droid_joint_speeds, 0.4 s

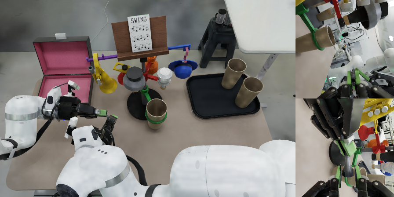R joints 49 13 27 -106 -68 103 44, 375 125 239, 83 -18 -52, 42 -42 81, 30. L joints -31 -4 35 -142 -81 86 65, 408 162 241, -10 -99 0, -26 2 97, 9. Camera -1 -8 982, 54 0 -84, -2 -100 -1

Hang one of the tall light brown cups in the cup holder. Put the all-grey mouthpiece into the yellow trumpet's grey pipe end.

[0.01, 0.00, -0.01, 0.00, -0.01, -0.01, 0.01, 0.99, 0.00, 0.00, 0.00, 0.00, 0.00, 0.00, 0.00, 0.96]
